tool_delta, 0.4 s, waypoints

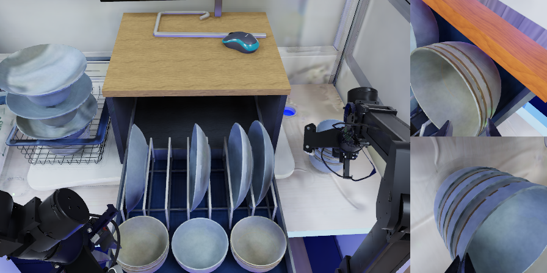R 348 668 638, 8 86 51, 13 -52 85, 3. L -167 621 330, 48 82 32, -67 58 -47, 29. Camera 741, 1 70 71, 100 -1 0

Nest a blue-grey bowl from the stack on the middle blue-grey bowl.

R511524426500501498497 L415464414505464461501
